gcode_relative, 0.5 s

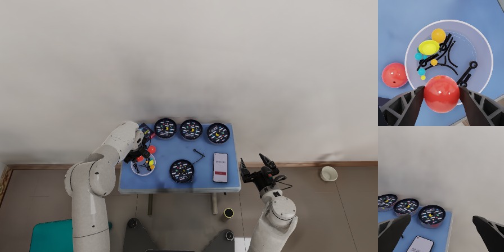R 453 -302 245, 93 27 -27, 28 -96 1, 82. L 525 204 62, 0 0 -100, -84 55 0, 43. Camera 59 -31 1197, 50 -1 -87, 2 -100 2

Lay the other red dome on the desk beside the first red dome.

T2 G91 G1 X8.0 Y-7.6 Z1.9 A0.1 B-1.0 C-2.2 S31.7
